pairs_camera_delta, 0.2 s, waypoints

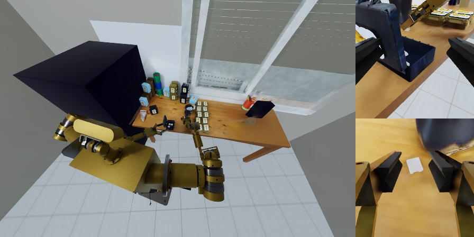R 92 -15 1263, -3 -25 97, 100 -3 2, 36. L -141 93 1104, 83 -28 49, 53 69 -50, 80. Camera 1031, 0 -59 -80

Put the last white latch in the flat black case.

R: position x=+0 y=+2 z=+2 rotation rx=-0.3 ry=+0.0 rz=+0.0 grip=-11 | L: rotation rx=-0.1 ry=+0.0 rz=+0.0 grip=+1
